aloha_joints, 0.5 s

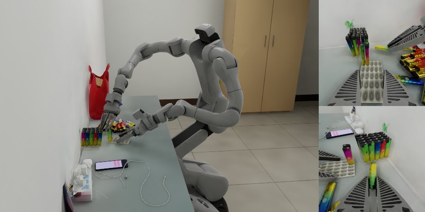R joints -2 -74 -95 -115 68 -22 1, 437 -137 38, 53 50 -69, 72 -69 6, 19. L joints 74 31 29 -127 -33 46 14, 383 -11 20, 72 -45 -52, -53 -85 0, 65. Base. Camera 909 1592 826, -41 -85 -34, -90 44 0
[1.297, 0.548, 0.503, -2.220, -0.576, 0.805, 0.237, 0.54, -0.036, -1.294, -1.654, -1.998, 1.192, -0.392, 0.021, 0.16, 0.000, 0.000, 0.000]

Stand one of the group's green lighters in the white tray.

[1.296, 0.547, 0.504, -2.218, -0.577, 0.808, 0.237, 0.51, -0.052, -1.494, -1.725, -2.177, 0.241, -0.138, 0.098, 0.11, 0.000, 0.000, 0.000]
